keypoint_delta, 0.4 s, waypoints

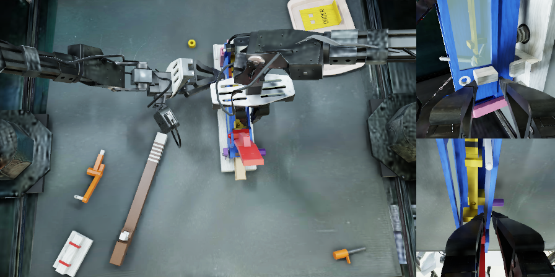R 78 749 227, 2 98 -19, 99 0 10, 5. L 14 775 329, 93 36 9, -37 93 4, 23. Camera 874, -1 97 24, 100 1 0

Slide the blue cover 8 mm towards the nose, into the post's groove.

R500500501506501502496500500 L475491501499502502502494501
